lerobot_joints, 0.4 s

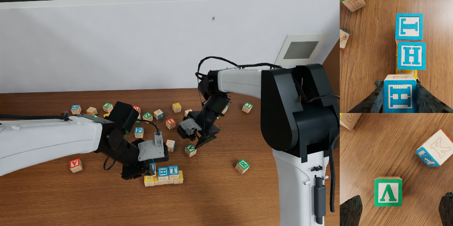R joints 11 126 96 -66 -27 -112, 374 -97 64, -17 43 -89, 86 51 8, 65. L joints -25 94 53 -31 25 58, 270 43 66, 6 -50 -86, -100 -7 -3, 30. Camera -6 4 569, 71 -5 -70, -6 -100 1
{"right_j1.pos": 11.0, "right_j2.pos": 126.1, "right_j3.pos": 95.8, "right_j4.pos": -65.6, "right_j5.pos": -27.2, "right_j6.pos": -112.3, "right_grip.pos": 64, "left_j1.pos": -25.3, "left_j2.pos": 94.1, "left_j3.pos": 52.7, "left_j4.pos": -31.1, "left_j5.pos": 25.4, "left_j6.pos": 58.1, "left_grip.pos": 29}

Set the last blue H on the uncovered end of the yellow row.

{"right_j1.pos": 11.1, "right_j2.pos": 130.4, "right_j3.pos": 95.7, "right_j4.pos": -65.6, "right_j5.pos": -27.1, "right_j6.pos": -111.6, "right_grip.pos": 66, "left_j1.pos": -26.4, "left_j2.pos": 95.0, "left_j3.pos": 53.2, "left_j4.pos": -31.6, "left_j5.pos": 25.1, "left_j6.pos": 57.9, "left_grip.pos": 19}
